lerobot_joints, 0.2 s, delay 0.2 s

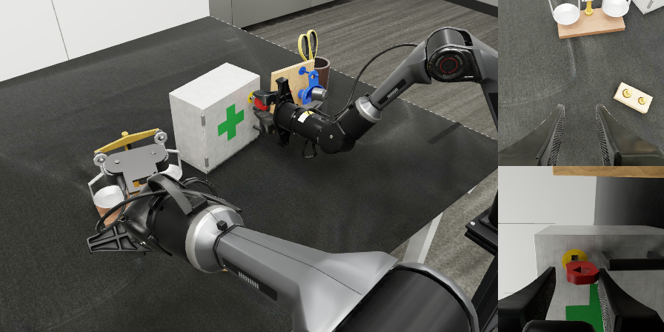R joints 37 123 -64 38 -60 67, 516 -127 138, 100 3 -8, -8 -1 -100, 42. L joints 9 61 -39 -24 36 37, 288 295 199, 61 -19 -77, -29 -96 0, 29. Camera -143 470 685, 59 -50 -64, -65 -76 -1
{"right_j1.pos": 36.9, "right_j2.pos": 122.8, "right_j3.pos": -63.7, "right_j4.pos": 37.8, "right_j5.pos": -59.7, "right_j6.pos": 67.4, "right_grip.pos": 39, "left_j1.pos": 8.8, "left_j2.pos": 60.8, "left_j3.pos": -39.0, "left_j4.pos": -23.9, "left_j5.pos": 35.6, "left_j6.pos": 36.6, "left_grip.pos": 27}

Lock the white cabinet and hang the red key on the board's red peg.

{"right_j1.pos": 33.7, "right_j2.pos": 121.8, "right_j3.pos": -60.2, "right_j4.pos": 26.6, "right_j5.pos": -58.6, "right_j6.pos": 73.7, "right_grip.pos": 39, "left_j1.pos": 8.8, "left_j2.pos": 60.8, "left_j3.pos": -39.0, "left_j4.pos": -23.9, "left_j5.pos": 35.6, "left_j6.pos": 36.6, "left_grip.pos": 28}
